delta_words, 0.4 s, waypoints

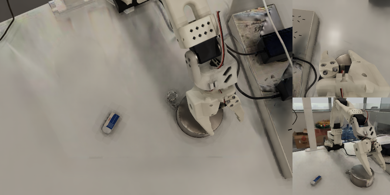R 121 602 114, 22 84 -50, -92 1 -39, 44. Camera 663, 0 97 26, 100 0 0

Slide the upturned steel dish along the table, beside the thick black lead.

R left 20 down 37 away 3 tipaway 9 cw 2 tipleft 4 open 1
